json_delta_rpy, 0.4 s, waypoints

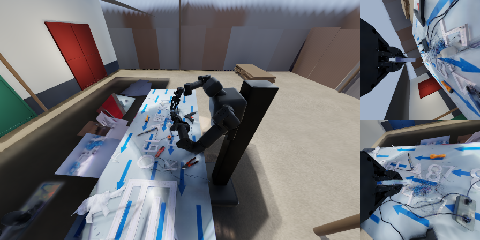R 424 -317 210, 36 26 -90, -88 -23 -42, 15. L 410 -268 213, 31 -94 -14, 88 23 42, 15. Camera 273 809 944, 4 -79 -61, -100 -5 0

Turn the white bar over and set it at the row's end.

{"right": {"position": {"x": 0.8, "y": -1.0, "z": 0.1}, "rotation": {"roll": 0.0, "pitch": -0.1, "yaw": -0.4}, "grip": 0.00}, "left": {"position": {"x": -0.1, "y": 0.0, "z": 0.1}, "rotation": {"roll": 0.1, "pitch": -0.1, "yaw": 0.0}, "grip": 0.40}}
